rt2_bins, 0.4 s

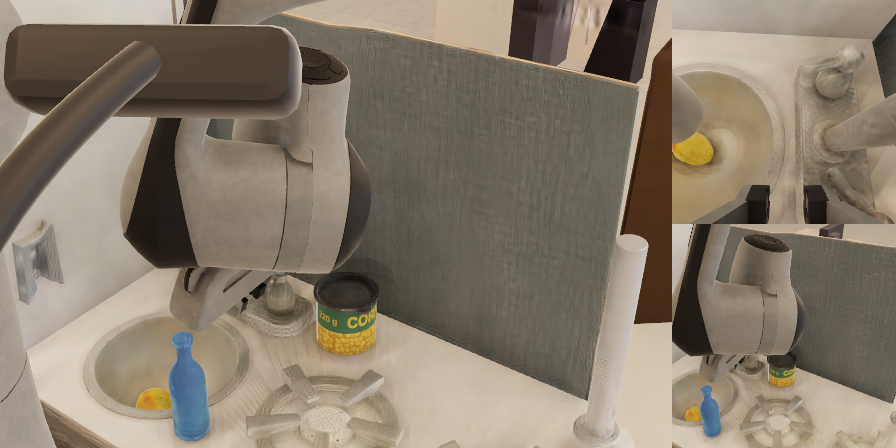R 378 111 52, 5 31 -95, 100 0 5, 19. Camera -170 -389 590, 69 49 -53, 58 -81 0

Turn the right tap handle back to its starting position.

0 123 124 141 125 130 115 189
